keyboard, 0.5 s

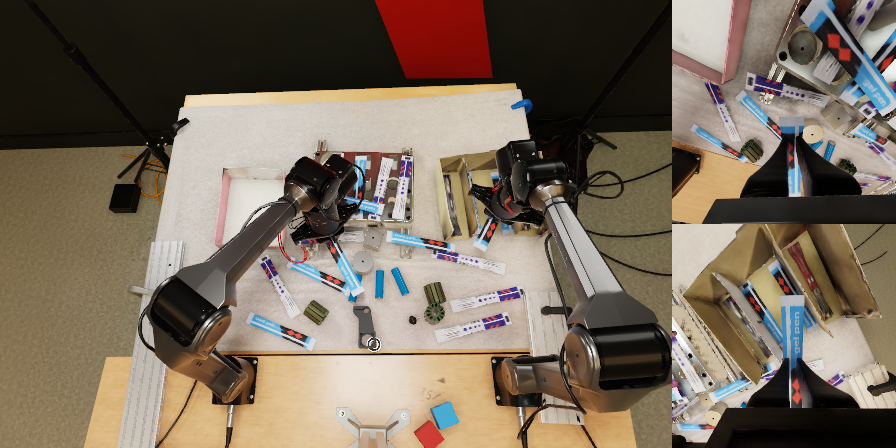R 268 830 351, 4 99 15, 86 4 -51, 8. L -81 835 310, 3 100 -9, 89 1 45, 8. Camera 955, -8 92 38, 100 8 0

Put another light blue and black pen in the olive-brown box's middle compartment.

R> d3 f2 w43 q21 j2 x8 L> d36 r2 w9 q9 j1 x8
